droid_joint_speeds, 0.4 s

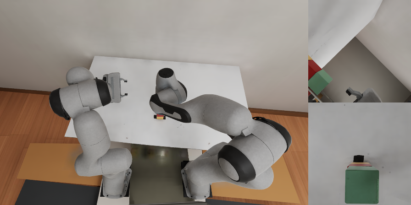R joints 33 -18 -1 -148 -1 130 -12, 354 -28 207, 1 1 -100, 100 0 1, 76. L joints 8 22 14 -126 -75 75 61, 480 209 176, 0 -100 0, 71 0 71, 77. Camera -134 26 1067, 49 0 -87, 1 -100 1

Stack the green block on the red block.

[-0.02, 0.00, 0.02, 0.00, 0.01, 0.00, -0.01, 0.00, 0.00, 0.00, 0.00, 0.00, 0.00, 0.00, 0.00, 0.00]
